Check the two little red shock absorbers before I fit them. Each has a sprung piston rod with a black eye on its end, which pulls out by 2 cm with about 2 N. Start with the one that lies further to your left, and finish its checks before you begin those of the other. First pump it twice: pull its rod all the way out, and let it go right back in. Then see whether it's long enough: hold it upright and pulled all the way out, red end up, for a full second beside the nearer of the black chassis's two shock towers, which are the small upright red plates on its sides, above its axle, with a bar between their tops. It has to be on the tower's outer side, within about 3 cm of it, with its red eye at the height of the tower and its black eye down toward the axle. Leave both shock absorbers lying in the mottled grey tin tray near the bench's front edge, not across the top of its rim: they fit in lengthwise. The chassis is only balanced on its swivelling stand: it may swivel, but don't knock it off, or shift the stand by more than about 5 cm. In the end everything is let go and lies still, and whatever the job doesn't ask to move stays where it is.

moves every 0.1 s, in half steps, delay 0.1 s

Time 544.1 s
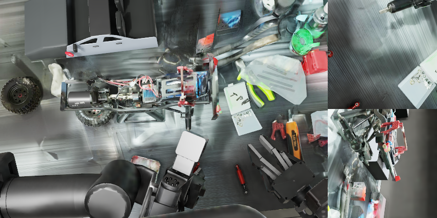C576 R538678275442521579580500559025e588618166 L506693261530589533589486457011e405635240

R486498498e504500502 L493472507516506488490
R490498497 L493480505511502491490
R486496496502500502500 L493482507513502491490
R478496495 L493478509516506488490
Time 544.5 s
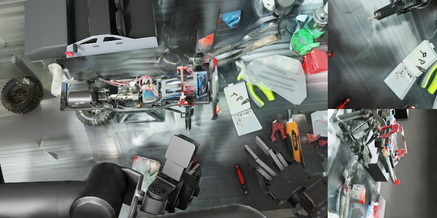C576 R535678274442520579581500559025e588618166 L505689263538583542587484453011e399632238

R474498495502502502500 L491474509518506486490
R486498498 L493484505511504491490
R484498498e504502504 L494486501509504491490
R476498497500502500500e504502504 L493480507516504488490
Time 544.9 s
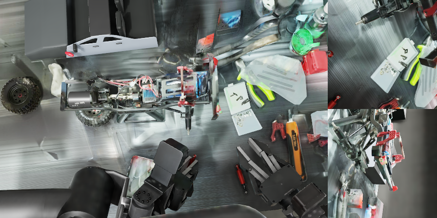C576 R532678273443519580581500558025e586619166 L504684265546575548583482448011e394630234

R468496494502502502500 L489478509518504486490
R480496498 L494488501509504493490
R482498498 L492490503509504493490
R476498497e502504504 L493480509516506488490e477488471
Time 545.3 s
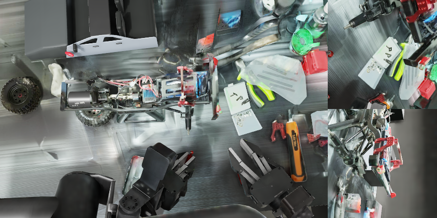C576 R527677273444518580582500557025e585620166 L503681267553565554580481443011e390627230

R470498497502502502500e502506504 L489482509518504486490e476486465
R480498498 L493488505511502491490
R480498498 L491492505509502493490
R476498497500502500500 L493484509516504488490
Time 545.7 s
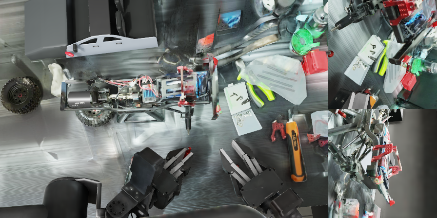C576 R522677272444518581582501557025e584621167 L502677269560555559577481439011e386625226

R470496497502504502500 L489486511518506488490
R482496498e507506509 L492496503509504493490
R482498500e513506512 L491494507511502493490
R476498499502500502500 L493488509516504488490
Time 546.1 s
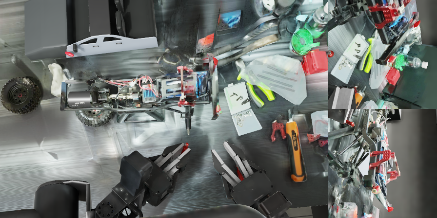C576 R518677272446517582583501555025e583622167 L501674271565543562574482435011e384623224

R470496499 L489490511518504488490
R482498500 L491496505511502493490
R482500500500502502500 L493496505511504493490
R476500501502504502500e503512512 L495488509516506488490
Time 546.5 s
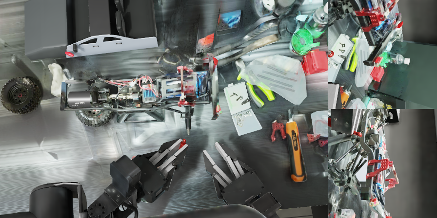C576 R513677272447515583584502554025e582624168 L499671274571529564570484430011e384623222

R472498501e504514515 L493490511516504488490
R480498500 L493496507511502493490
R484498502502502502500 L497494508511504493490
R481498504 L499490510513504491490
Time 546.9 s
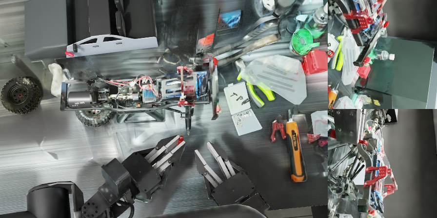C576 R509677272448514584585502553025e581626169 L498669275574519565567486427011e384624221

R479500504502502502500e502512514 L499492512513504491490e507512491
R483500504502502502500e510512517 L499492510511504491490e509512491
R484500502 L497494510509502493490
R486500502500502502500 L499494508509502493490
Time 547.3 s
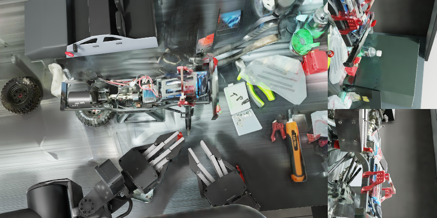C576 R505676272448512585585503552025e581628171 L498668277576510564565488425011e385626220

R489500505 L501494506509502493490
R489500505502502502500e506510515 L501496506509502493490
R491500505e510512517 L501494506509502495490
R490500503 L501496506507502495490
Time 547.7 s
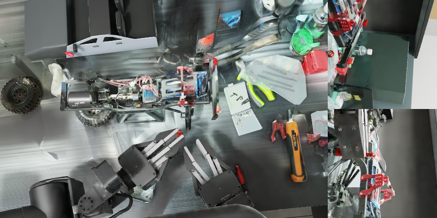C576 R503677273450511586586503550025e580629172 L498667278577503563563489423011e387627221

R492500503500502502500 L501494506507502495490
R492500503 L501496506507502495490
R494498501e509506513 L500496504504502496490
R496500504e514508516 L500498502504502498490
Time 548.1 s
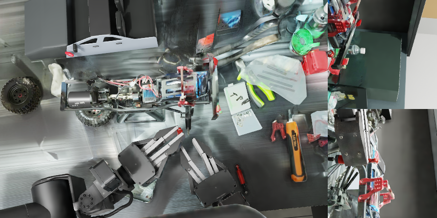C576 R502677274451511586587504549025e580631174 L498666279578498562562490422011e388629222

R493500505502500500500 L502496502
R493500507 L502496504504502496490
R495500507502502502500 L502494504504502496490
R495500507 L502496504504500496490
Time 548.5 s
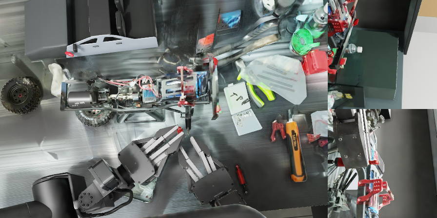C576 R500677275451510587587504549025e580632176 L498665280579495562561491421011e389630222

R495500506500502502500e504508515 L502496502
R495500506e508508515
R496500504
hold
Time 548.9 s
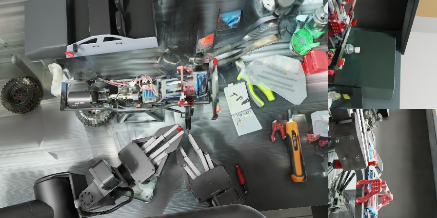C576 R500677276452509587587505548025e580633177 L498665280578494562561491421011e390630222

hold
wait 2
R498500504
R495498507
R490498513
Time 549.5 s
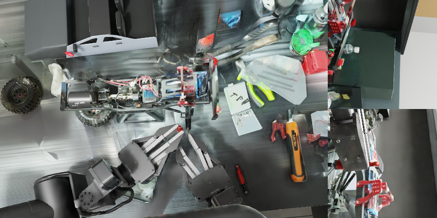C576 R499677277452510587587505548025e580634178 L498665280578494562561491421011e390630222

R488496515
R488498515
R490498513e504512519
R495500507502502500475e506508517
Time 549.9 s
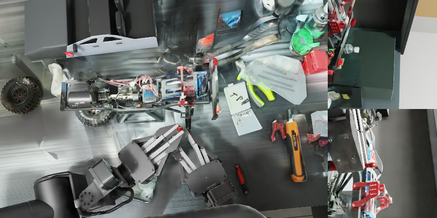C576 R497677280452510587588505548020e579635180 L498665280579494562561491421011e390630222

R498500502502500500475
R498500500500500500486
R498500500500500500494
R498500498500500500494
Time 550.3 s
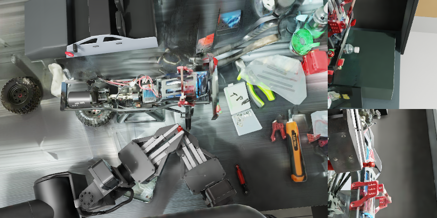C576 R497677280453509588588505547007e579637181 L498665280579494562561492421011e390630222

R498500498500500500494
R498510498
R498520496
R498528496
R498530496
R498524496
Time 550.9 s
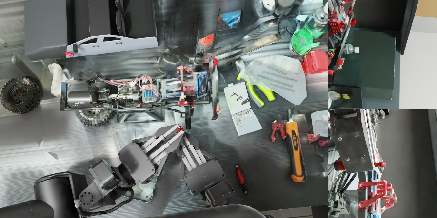C576 R497681280453509588588504547007e579638183 L498665280579494562561492421011e390630222

R498518496e506508517
R498512498e509504513
R498510498
R498508496498498498514
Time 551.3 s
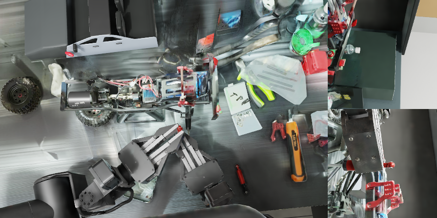C576 R497682280453508588588505547007e579638184 L498666280578494562561492421011e390630222

R500508496498498498512 L500496498
R500506496498498500509
L500506500
L500506500
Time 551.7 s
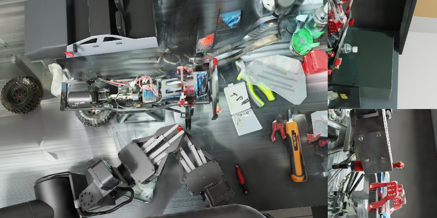C576 R497683279452509587588505548017e580638184 L498664280578493562561491421011e390630222

L500506500
L498508500
R500488500 L498508500
R500476502 L498508500
R500466504 L500508500
R501466506 L500508500
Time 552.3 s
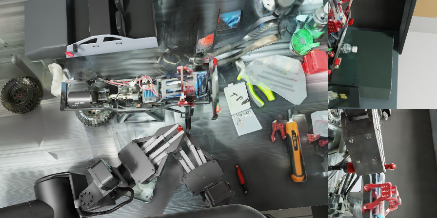C576 R497679279452509587588505548017e581637184 L498664280578493562561491421011e390630222

R502478504500502500483 L498506500
R502492502500502500483 L498506500
R500498500500500500491 L498506500
R498498498502498500494 L500506500
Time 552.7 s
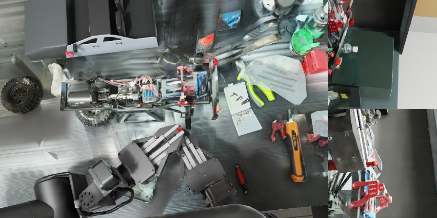C576 R497677280453510588588505547007e582636183 L498664280579493562561491421011e390630222

R498498498502498500494 L500506502
R498498500500500500494 L498506502
R496504500 L498506502
R496508500 L498504502
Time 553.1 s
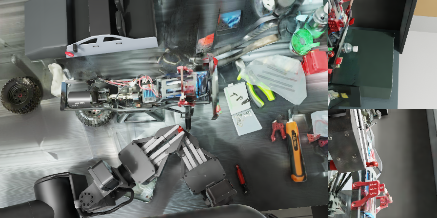C576 R497677280452509587588505547007e581637183 L498665280579493561561491421011e390630222

R498510498 L500504502
R498510498
R498510498
R498510500
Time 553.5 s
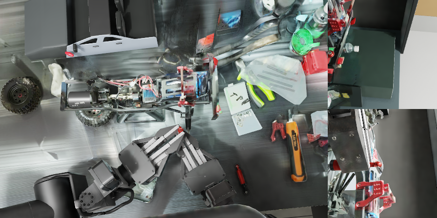C576 R497679280452509588588505547007e581637183 L498665280579493561561491421011e390630222

R498510500
R498510498
R498512498e503506510
R496512498e505506513
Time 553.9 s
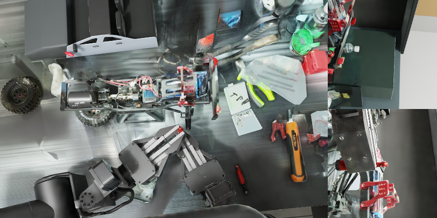C576 R497680280453509588588505547007e581638184 L499665280579494561561491421011e390630222

R496510498
R498510498
R498510498
R498512498
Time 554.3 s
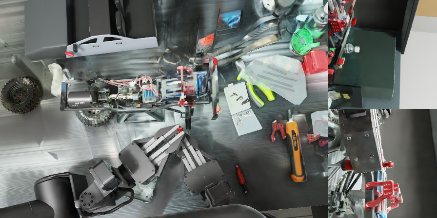C576 R497682280453509588588505547007e581638185 L498665280579494562561491421011e390630222

R498508498
R498504498
R498502498
R498502498
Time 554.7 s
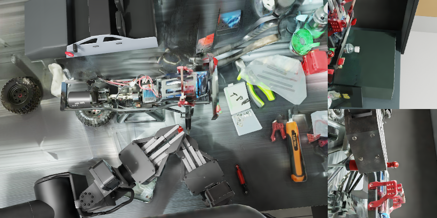C576 R497683279453509588588505547007e581639186 L498665280579494562561491421011e390630222

R498502498
R498502498
R498502498
hold
R498502498500500500514
R498502498500498500512
R498502500500498500510
R502498504 L500504496
R504496504 L500504496
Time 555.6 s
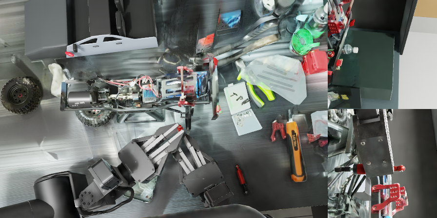C576 R497684279452510587588505548018e580639186 L498665280578493562561492421011e390630222

R504496504 L500504496
R503496506 L500504496
R503484506
R503472508
R503470508
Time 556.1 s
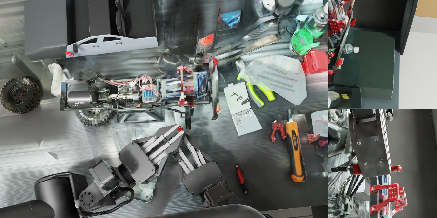C576 R496682279451510587587505548018e581638185 L498665280578493562561491421011e390630222

R505474509
R507474509
R507480509
R505488507
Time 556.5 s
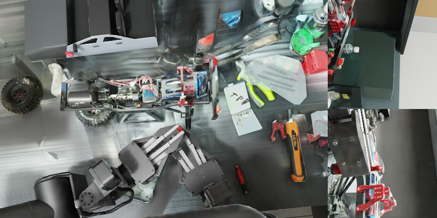C576 R497678279452510587587505548018e582637184 L498665280578493562561491421011e390630222

R503492506
R503492506502502500482
R506492505502502500482
R502494502502500500491
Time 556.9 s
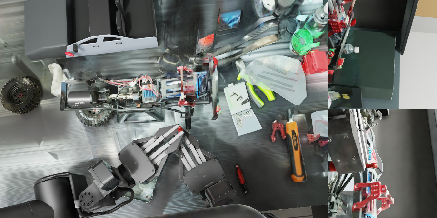C576 R497677280453510587588505547007e583637184 L498665280579494562561491421011e390630222

R500492502502500500494
R500492504502500500494
R500492504502500500494
R501498508 L501498508
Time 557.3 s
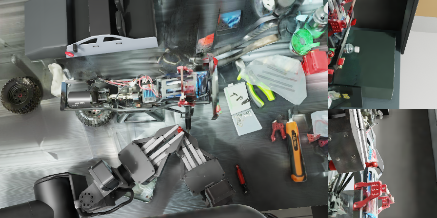C576 R497678280453510587588505547007e583637184 L498665280579494562561491421011e390630222

R500504514 L500500514
R500506518 L502498518
R502504514 L502494514
R503504512 L502492514
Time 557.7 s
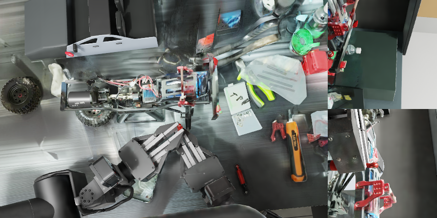C576 R497679282452510587588505547007e582638185 L498666282579495562561491421011e390630223

R502506514 L502494514
R502504514 L500494514
R503504512 L500494514
R503504512 L501494512
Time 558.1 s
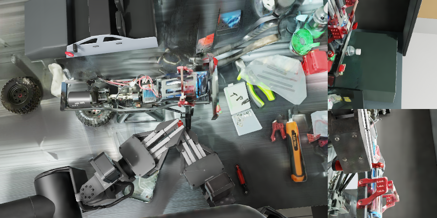C576 R497680283452510587588505547007e581639187 L498667283579495561561491421011e391630224

R503504512 L501492512
R501502510 L501492510
R503502510 L503492512
R503502512 L503492512
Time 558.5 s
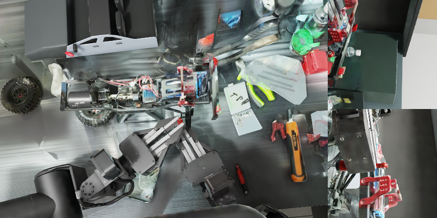C576 R497682284452510587588505547007e581640188 L498667285579495561561491421011e391631224

R503504512 L503492512
R503504512 L501492512
R503504512 L501492512
R503502510 L501492510
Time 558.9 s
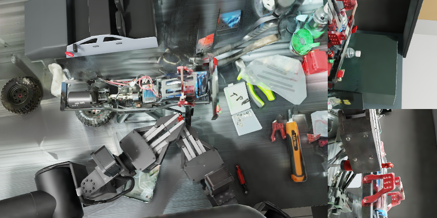C576 R497683286452510587588505547007e580640189 L499667286579495561561491421011e391631225

R503502510 L503492510
R503502510 L503494512
R503500510e506504515 L501492510
R501498508e507502513 L501492506
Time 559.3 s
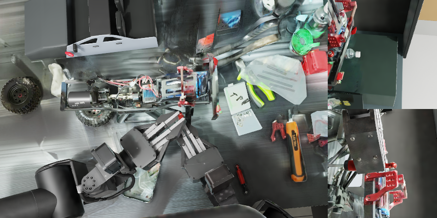C576 R497684287452510587588505547007e580641190 L499667288579495561561492421011e392631225

R502498504 L502492504
R502498504 L502492504
R502498504 L502492504
R502498504 L502492504
L502492502
L502494502
L502494502
L502494502
L500494502
L500494500
L500494500
L500494500
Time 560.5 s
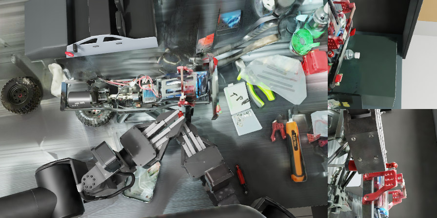C576 R497683287452509587588505547007e581641191 L499666288579494562561492421011e392631225

L500494500
L500494500
L500496500
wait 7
R500498496500500500514 L500494498
R501494492500500500510 L501490494
R508496483496500498508 L501494490498500502490
R513494477494500497500 L495508491495498506490
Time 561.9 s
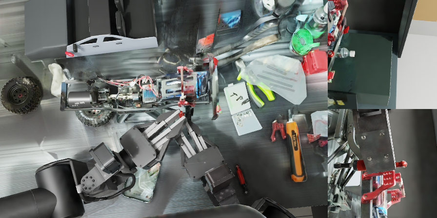C576 R498683286453510587588505547016e582640190 L499663287578493562561491421011e391630225

R515494474494500497500 L495510489495498507490
R512496481 L497512492495500506490
R514498482492500497500 L495512489495500506490
R518498480490500497500 L493512487493498507490
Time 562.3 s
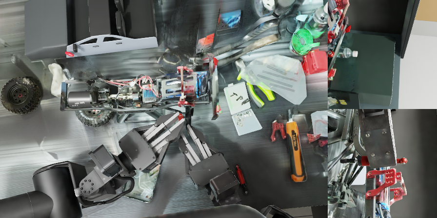C576 R501683282453516587588505547016e586636186 L498663285578496562562490422011e389628224

R519496476490500497500 L492512485491498507490
R521498476488502497500 L494512485491498507490
R521496478488502497500 L492514485491496509490
R521496478488502497500 L494512483491496507490
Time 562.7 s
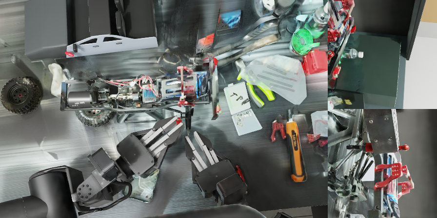C576 R505683278454524586589506546016e590632184 L497664283577501564564489424011e387627223

R516496482492500497500 L493512487493498505490
R516498484491500495516 L492516485491498509490
R520502482487502494516 L486520482486496513490
R522500480487502494511 L486518480487496511490
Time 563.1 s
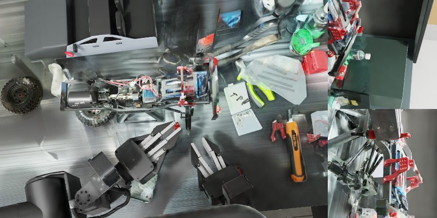C576 R509683274456532584589507544030e594628181 L496665280575509565566487426011e384624221

R522502480485500494500 L486518480487496511490
R520500484486500496500 L486518480487496511490
R522498484487502494500e512476485 L484518480484494512490
R524502483483502494500e512476485 L482522480484494514490
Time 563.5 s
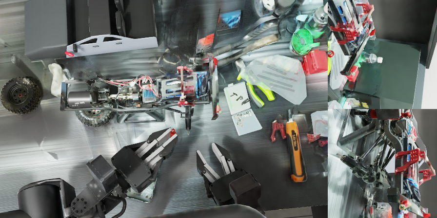C576 R513685270458543580590508543032e598623180 L494666277572519567569485430011e381621219

R524502485483502494500 L482522478484496512490
R524502487483502492500 L482522480482496512490
R515500492490502497500 L487518488489496509490
R515498492490500497500 L487516488489496511490
